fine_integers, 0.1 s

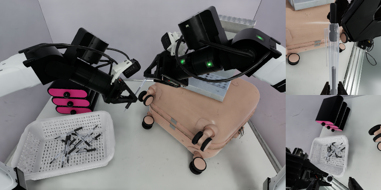R 232 -14 407, 44 69 -58, 34 -72 -60, 38. L 203 43 345, 13 -78 -61, -89 -37 28, 8. Camera -176 8 685, 76 1 -65, 3 -100 2
23177,-1384,40690,-22789,-1995,-7195,3810,20256,4255,34526,20241,-11639,7297,811

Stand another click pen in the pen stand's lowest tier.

23234,-682,40053,-22814,-2071,-7152,3900,20312,4218,34638,20245,-11621,7364,0
